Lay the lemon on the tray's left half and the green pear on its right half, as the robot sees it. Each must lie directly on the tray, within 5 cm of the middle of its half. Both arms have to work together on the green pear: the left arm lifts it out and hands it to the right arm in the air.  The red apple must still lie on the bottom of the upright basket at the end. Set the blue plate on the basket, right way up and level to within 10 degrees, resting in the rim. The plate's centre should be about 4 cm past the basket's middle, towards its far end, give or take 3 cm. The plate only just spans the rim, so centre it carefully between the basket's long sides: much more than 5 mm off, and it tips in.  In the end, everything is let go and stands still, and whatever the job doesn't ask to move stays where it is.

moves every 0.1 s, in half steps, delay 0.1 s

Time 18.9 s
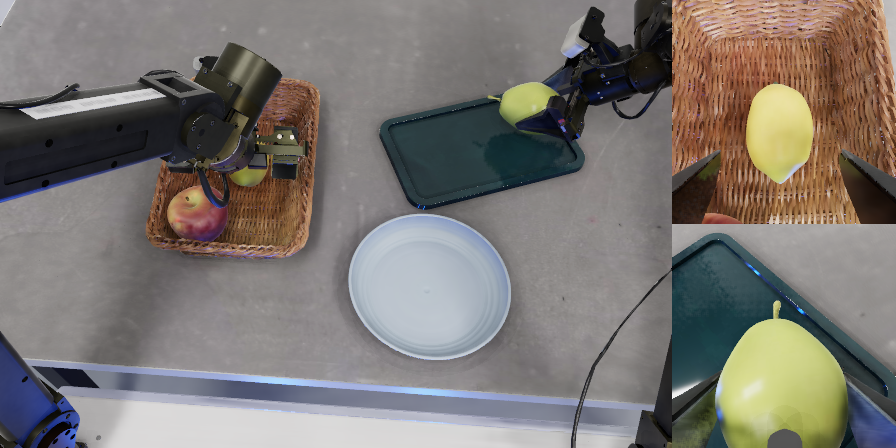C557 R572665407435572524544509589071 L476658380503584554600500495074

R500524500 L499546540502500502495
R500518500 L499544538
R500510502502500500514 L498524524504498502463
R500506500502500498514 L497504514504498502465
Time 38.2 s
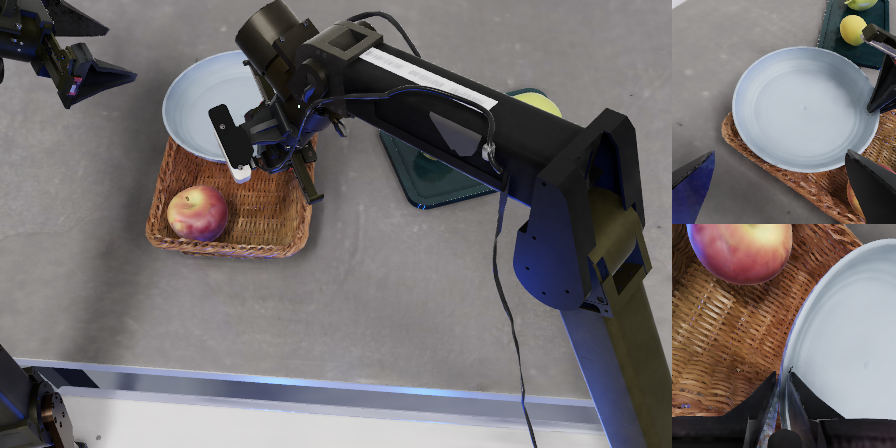C557 R483652374464589528460458582005 L445623387567563540553497415082

R497534490
R496524494
R496514500
R496514500
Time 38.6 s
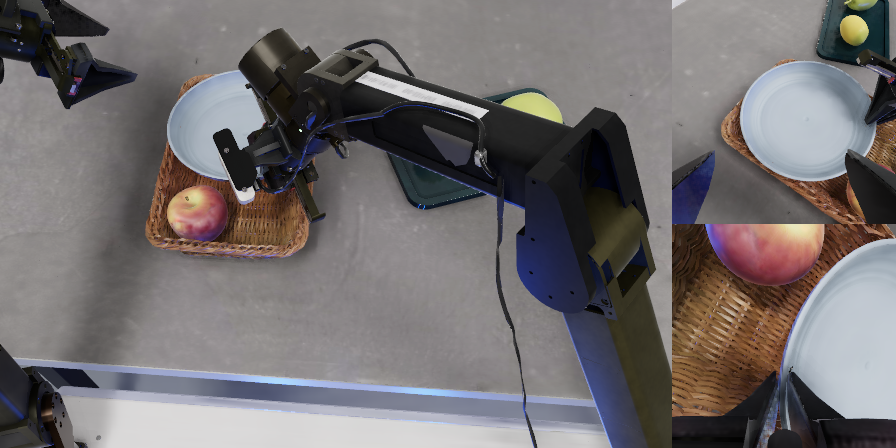C557 R484659373464589527459459582005 L445623387567563540553497415082

R498510498500500502519
R500506498498500502519
R500502496498500500513
hold
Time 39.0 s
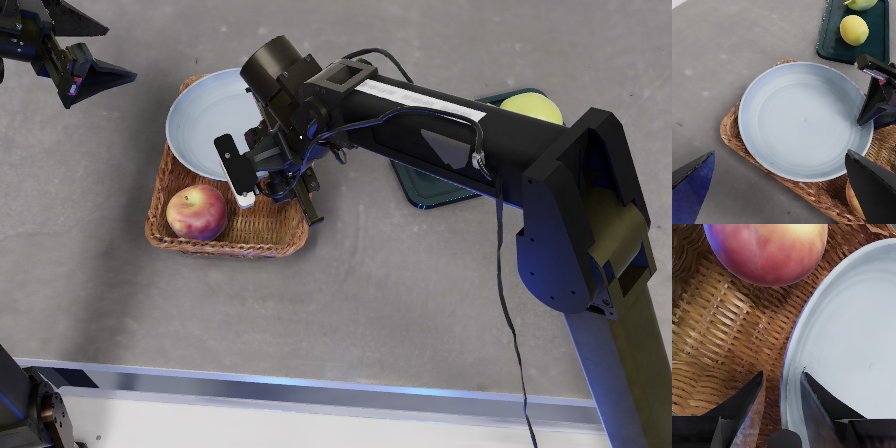C557 R483660373463589528460457581022 L445623387567563540553497415082

R502502496
R502502496
hold
R511482491
R519464485
R528440476498500500506
R534430472498500498506
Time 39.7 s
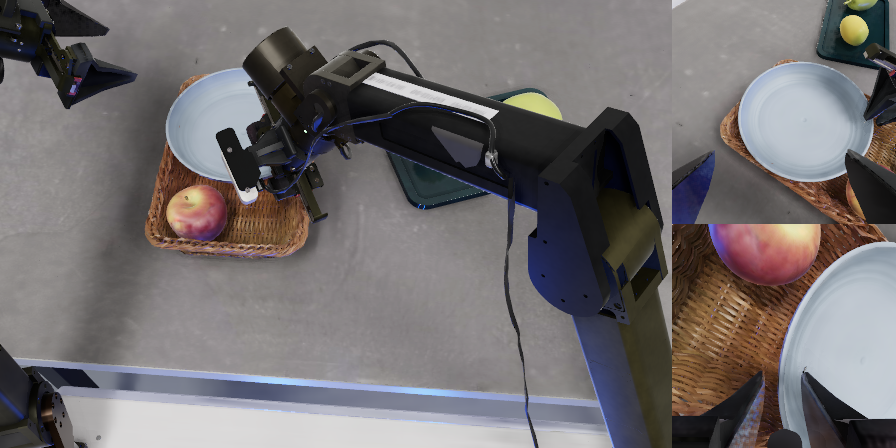C557 R485655372462588529460457581024 L445623387567563540553497415082

R534432472496500498515
R530438472496500498512
R526444474496500498515
R524448476498500498510
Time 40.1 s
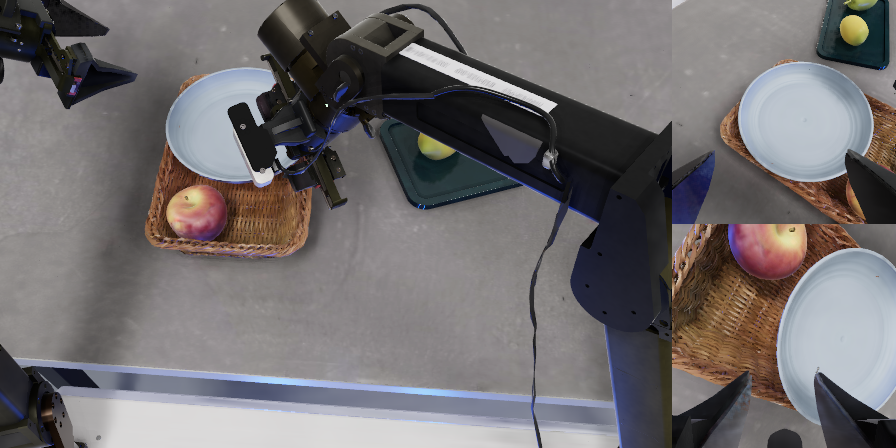C557 R490642367462588529460457581041 L445623387567563540553497415082

R517470483498500498505
R509490491
R504502496
R504502496
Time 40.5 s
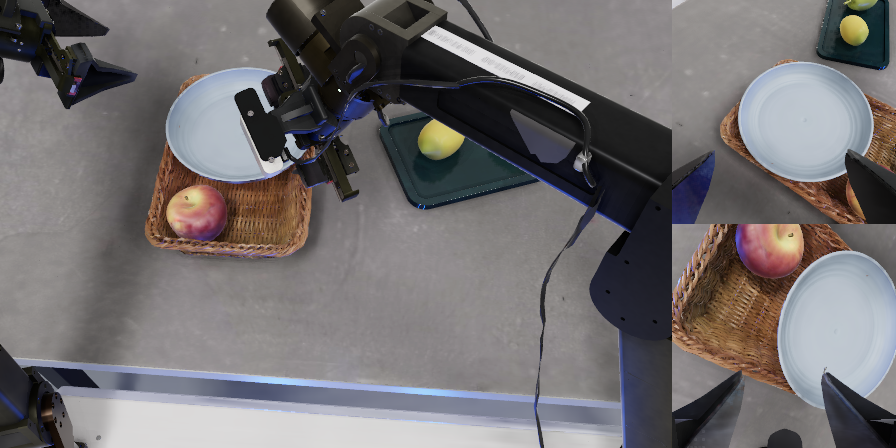C557 R492636365462588528460457581049 L445623387567563540553497415082

R502502498
hold
R504502498
R504502498
R502502498
R502502498
R502502498
R502502498
R504504498
R502502498
hold
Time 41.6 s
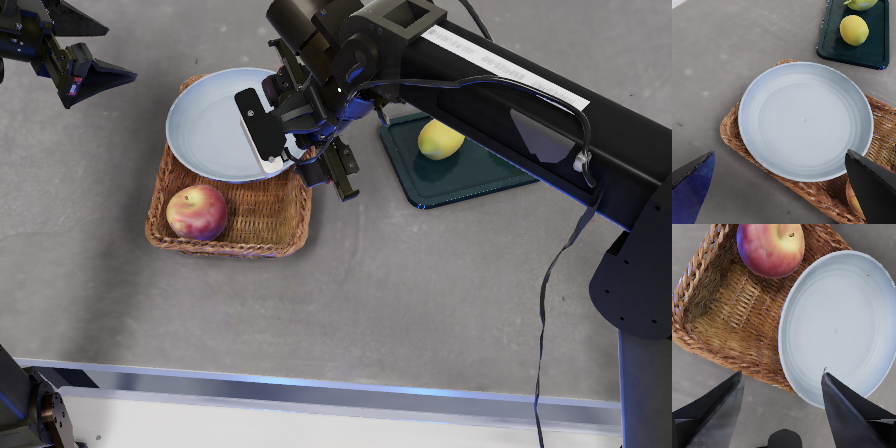C557 R492636365463588528460457581049 L445623387567563540553497415082

hold
hold
hold
hold
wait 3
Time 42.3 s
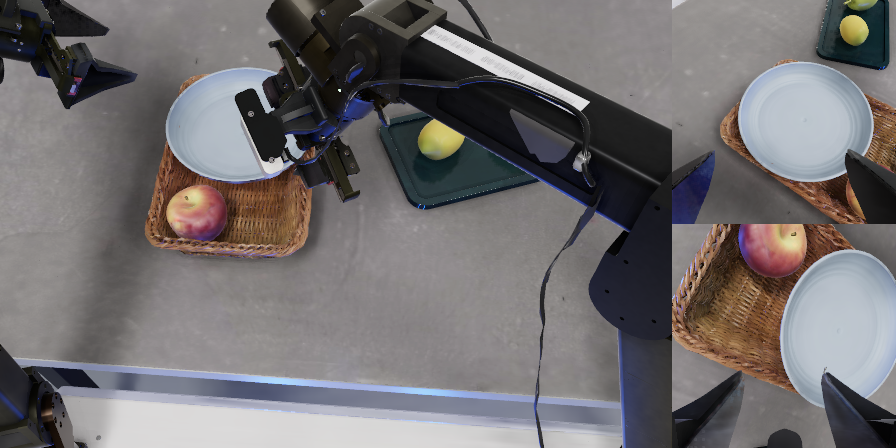C557 R492636365463589528460458581049 L445623387567563540553497415082

hold
hold
hold
hold
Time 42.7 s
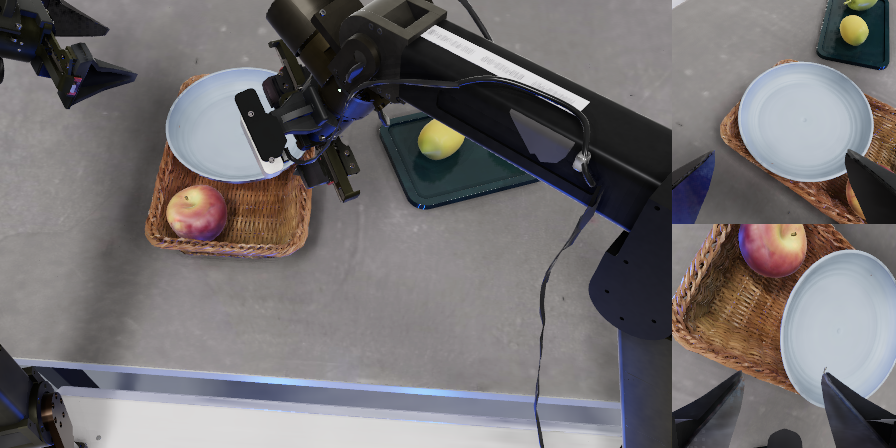C557 R492636365463589528460458581049 L445623387567563540553497415082

done
